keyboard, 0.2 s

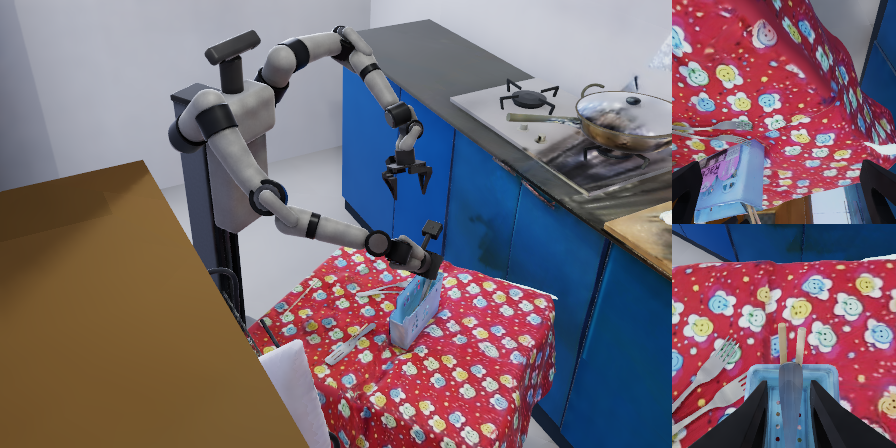R 249 1139 1466, 39 67 64, 85 1 -53, 25. L 218 1094 1760, 13 93 -34, 93 0 36, 89. Camera 1278, 0 56 83, 100 0 0

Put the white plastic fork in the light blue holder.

R> s1 L> x1
